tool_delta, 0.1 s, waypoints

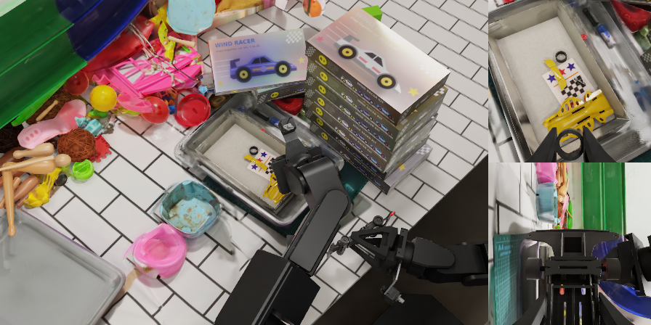R 223 1064 446, -95 0 30, 0 -100 0, 36. L 85 1006 591, -25 75 61, 92 -1 40, 19. Camera 1151, 0 86 51, 100 0 0

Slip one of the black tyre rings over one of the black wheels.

R500501500501500500464 L469511458499501501496
